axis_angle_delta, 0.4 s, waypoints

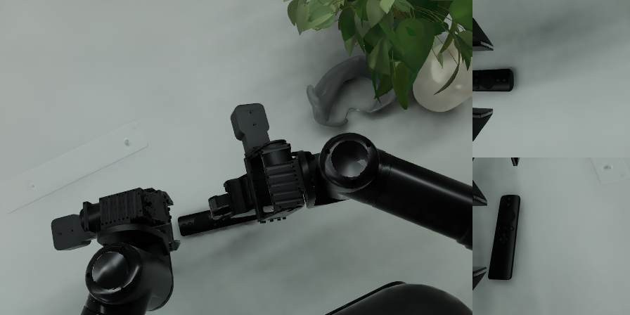R 324 -18 92, 6 31 -95, -19 -93 -31, 65. L 345 97 86, -5 -21 -98, 98 -21 0, 62. Camera 194 37 1089, 20 -9 -97, -40 -91 0

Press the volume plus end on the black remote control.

right position: 0.0 0.0 0.1; gripper: 6.6
left position: 0.1 0.1 0.7; rotation: 0.28 -0.23 0.93 0.3; gripper: 6.7
